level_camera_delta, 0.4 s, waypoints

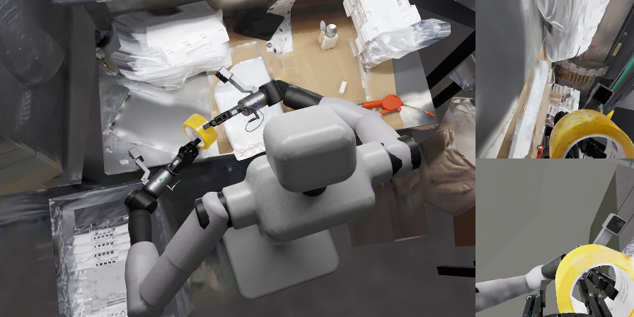R -98 1177 392, -80 -22 -56, -32 94 9, 42. L -129 1258 363, 64 16 75, -6 -97 25, 17. Camera 1357, 0 97 24, 100 0 0

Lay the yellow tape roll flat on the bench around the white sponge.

R497498497500500501458 L501499500500500500483
